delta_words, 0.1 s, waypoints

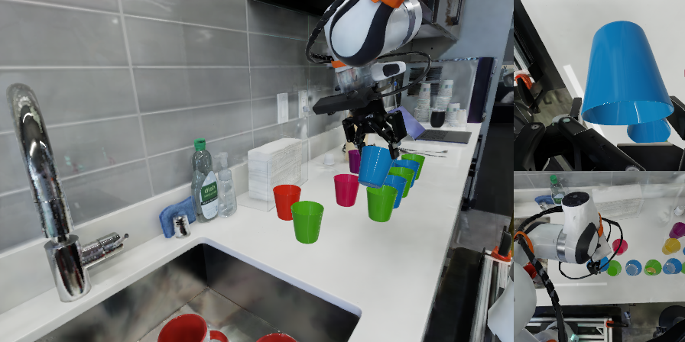R 281 189 642, 31 95 -3, -51 20 84, 78. Camera 375, -1 31 95, 100 4 0

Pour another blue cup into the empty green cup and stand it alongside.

R right 2 up 1 near 2 ccw 1 close 41
